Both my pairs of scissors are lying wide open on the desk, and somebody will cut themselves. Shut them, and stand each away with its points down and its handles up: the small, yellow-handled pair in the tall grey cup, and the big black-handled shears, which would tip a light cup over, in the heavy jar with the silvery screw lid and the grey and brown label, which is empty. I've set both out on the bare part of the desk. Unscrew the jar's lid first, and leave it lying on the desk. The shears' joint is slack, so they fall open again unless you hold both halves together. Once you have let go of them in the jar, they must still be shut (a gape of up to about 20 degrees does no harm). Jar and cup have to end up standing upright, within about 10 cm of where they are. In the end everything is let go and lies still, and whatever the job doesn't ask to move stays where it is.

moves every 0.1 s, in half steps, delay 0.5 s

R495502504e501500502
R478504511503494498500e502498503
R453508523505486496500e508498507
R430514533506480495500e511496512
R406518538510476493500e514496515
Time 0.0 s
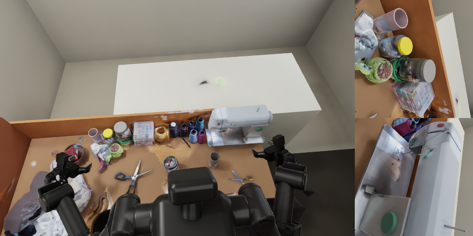C558 R609774373461557573589504544107e602761258 L371775356534556575591500459107e407755251

R382522537511472494500e515494516
R362526529512468496500e518494517
R349528519514466499500e519492518
R338532502514466502500e520492517
R334536483512466506500e520490517
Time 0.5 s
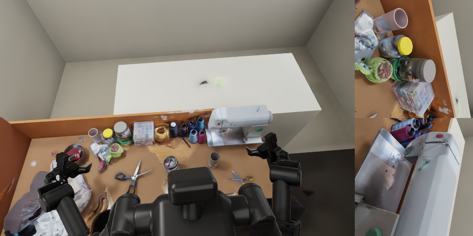C558 R596776380455554571584497555107e604760260 L371775356534556575591500459107e407755251

R331536462510466510500e520490517
R341536445508470511500e519488516
R351534429505474514500e520488513
R366534416502476516500e520488510
R386532409499480518500e519486508
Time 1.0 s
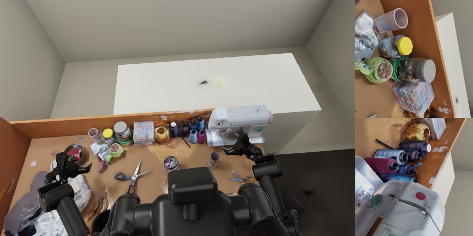C558 R558782383437545563565487575107e608758264 L371775356534556575591500459107e407755251

R404530407495484516500e518486507
R424526410494488515500e516488505
R441520419495490514500e514488505
R459518433493494510500e512490503
R474514449493496508500e508492501
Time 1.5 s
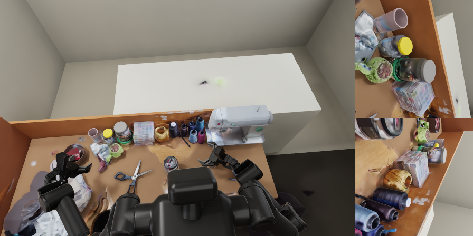C558 R523789367419531550550490586107e613756267 L371775356534556575591500459107e407755251

R484508469e506496501
R496506488e503498500
hold
hold
hold
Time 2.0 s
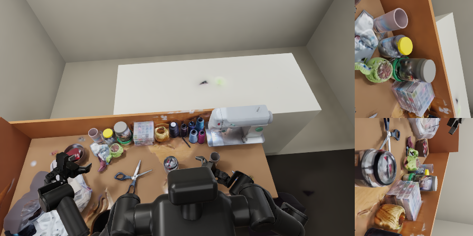C558 R509793349413524543544499590107e616753268 L371775356534556575591500459107e407755251

hold
L505502504e500500503
L524504515502508499500e500502510
L549508531500516497500e500506520
L575512546502524496500e500508530
L596512558504530495500e499510538
L620512562504536495500e499510546
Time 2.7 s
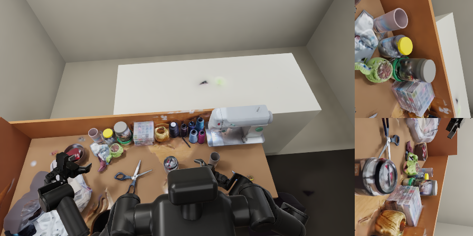C558 R509794347413524542544500590107e617753268 L372775356535556575591501458107e407755252

L637510565505542496500e500510553
L653508560505548496500e501508557
L663506552503552498500e500506563
L669504540503554500500e501504564
L672504528504556502500e502500566
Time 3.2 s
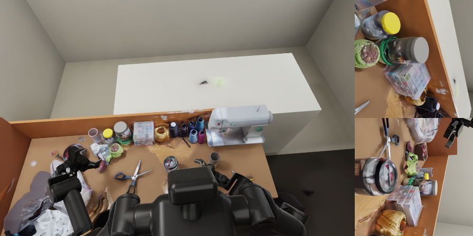C558 R509794347413524542544500590107e617753268 L394778368554553565578499437107e408757260

L670506512504558502500e504498565
L662508498504558505500e504494565
L651510484503556508500e503492563
L635512470502556509500e502488559
L618518461500554510500e502486556
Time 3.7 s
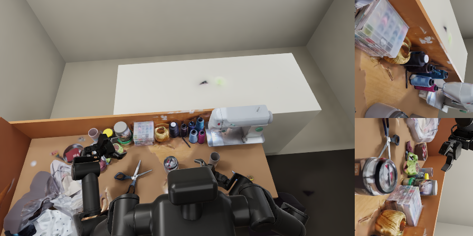C558 R509794347413524542544500590107e617753268 L431779378576551540546500411107e408758273

L602520456501550512500e501486552
L584522452501546512500e502484546
L565524450498542511500e500484540
L548524454498536511500e501484534
L536522458500530510500e499486528
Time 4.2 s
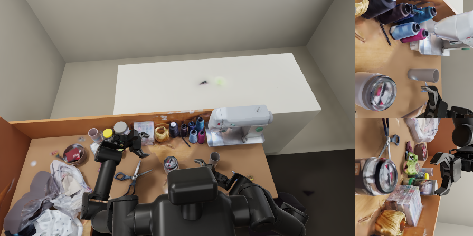C558 R509794347413524542544500590107e617753268 L467782373584555500498503400107e409756287

L525520466499524508500e500488523
L515516474499518508500e500490517
L506508485499512506500e500494510
L501502494e499496506
hold
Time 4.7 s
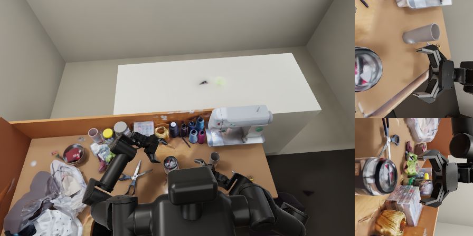C558 R509794347413524542544500590107e617753268 L483788361574562473464502407107e409753297

hold
hold
hold
R486516505 L511512494
R474532512 L522522489
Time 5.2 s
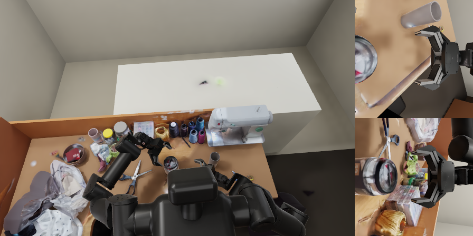C558 R509794347413524542544500590107e616753268 L485790357569564466456500410107e410752300

R464538512 L528530487
R465538514 L526532485500500497500
R464538512 L519536488e503504498
R467538513 L513540490e503502500
R467538513 L504540495
R465540514 L502540499
R464538512 L503524500
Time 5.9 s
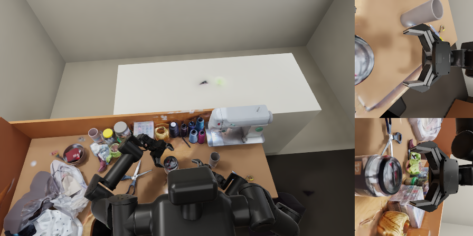C558 R504801350413524543544500590107e610758270 L490794356569564467456501410107e411753299

R464538512 L503510498
R462536513
R459532516
R458520517
R462512516
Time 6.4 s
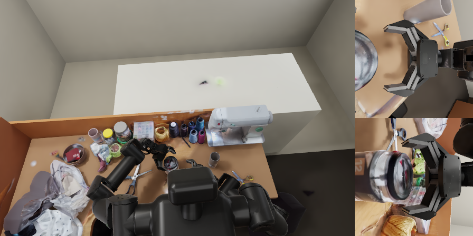C558 R495812353413524543544500590107e599765274 L491803355569564467456500410107e412754299

R470506513
R482504506
R484502505
R482504506
R481502504
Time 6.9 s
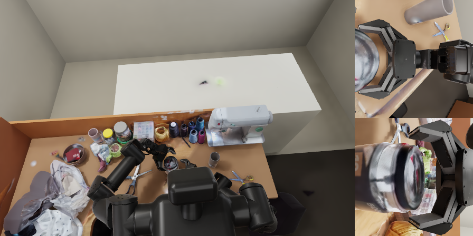C558 R487818357413524543544500590107e590769278 L491803355569564467456501410107e413754299

R485502504
R487502502
R488502504
R487502502
R487502502e498500517
